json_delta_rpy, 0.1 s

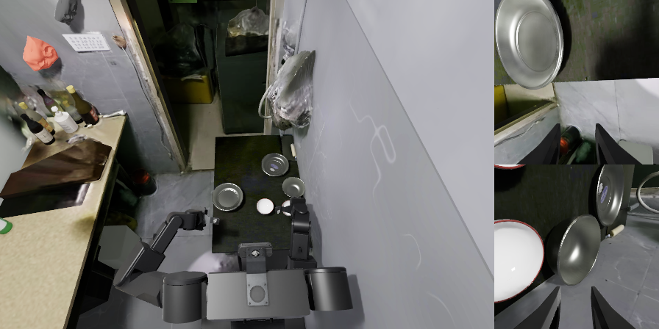R 450 -221 118, 80 -1 -60, 60 -2 80, 25. L 390 213 113, 46 -25 -85, -85 15 -50, 29. Camera -101 25 1278, 55 -2 -83, -4 -100 -1

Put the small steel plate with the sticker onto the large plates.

{"right": {"position": {"x": -0.6, "y": 1.2, "z": 2.2}, "rotation": {"roll": -0.8, "pitch": -0.2, "yaw": -0.2}, "grip": 0.26}, "left": {"position": {"x": -6.8, "y": 11.6, "z": 3.6}, "rotation": {"roll": 0.1, "pitch": 0.0, "yaw": 0.0}, "grip": 0.30}}
